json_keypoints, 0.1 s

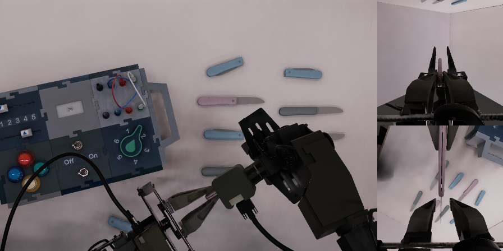R 295 -206 179, -4 -1 -100, 86 51 -4, 29. L 238 -115 199, 50 -87 0, 87 50 -1, 8. Camera 301 -4 844, 8 -11 -99, -4 -99 11
{"right": {"points": [299.8, -204.5, 298.8, 273.3, -218.5, 180.0, 315.8, -193.3, 177.9]}, "left": {"points": [178.2, -11.1, 199.7, 250.3, -108.0, 199.4, 225.7, -122.2, 199.6]}}

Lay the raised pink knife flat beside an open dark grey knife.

{"right": {"points": [298.9, -204.7, 299.6, 271.2, -219.2, 180.9, 315.4, -192.9, 178.5]}, "left": {"points": [178.5, -11.1, 199.8, 247.5, -109.8, 199.9, 230.2, -119.9, 200.0]}}
